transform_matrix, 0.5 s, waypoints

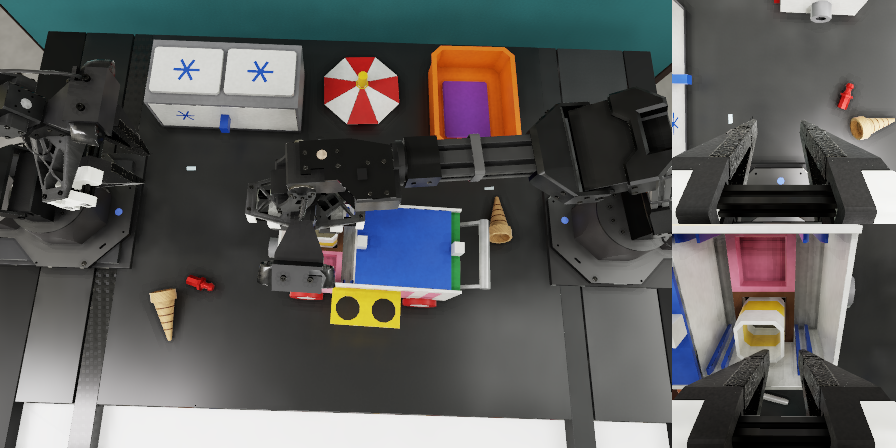R -42 50 137, 0 0 -100, 3 100 0, 24. L -1 266 232, -1 -50 -86, -100 1 0, 33. Camera -219 13 791, 26 0 -97, 3 -100 1
right matrix: -0.999 0.034 -0.002 -0.042 0.034 0.999 0.002 0.050 0.002 0.001 -1.000 0.137; gripper: 0.024
left matrix: -0.005 -1.000 -0.008 -0.001 -0.865 0.009 -0.502 0.266 0.502 0.004 -0.865 0.232; gripper: 0.033

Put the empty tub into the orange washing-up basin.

right matrix: -0.999 0.034 -0.002 -0.041 0.034 0.999 -0.007 0.047 0.002 -0.007 -1.000 0.106
left matrix: -0.006 -1.000 -0.007 -0.001 -0.864 0.009 -0.503 0.266 0.503 0.003 -0.864 0.232
